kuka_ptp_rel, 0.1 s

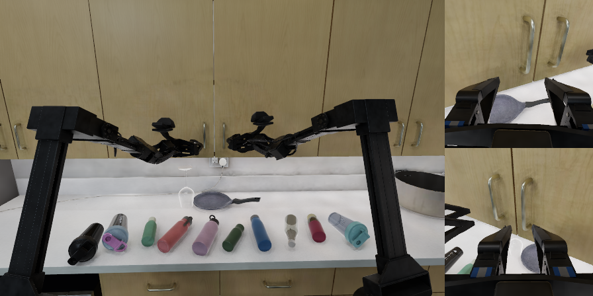R joints 13 20 4 -40 -29 36, 609 -88 423, 86 51 -2, 51 -86 -1, 30. L joints -15 24 0 38 -29 -37, 619 63 402, 84 -53 -4, -53 -85 6, 68. Camera -286 13 627, 96 -7 -25, -7 -100 0

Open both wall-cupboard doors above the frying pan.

R: GRIP(30.3)
L: PTP_REL {A1 -0.05, A2 0.04, A3 -0.28, A4 0.78, A5 0.09, A6 -0.10}
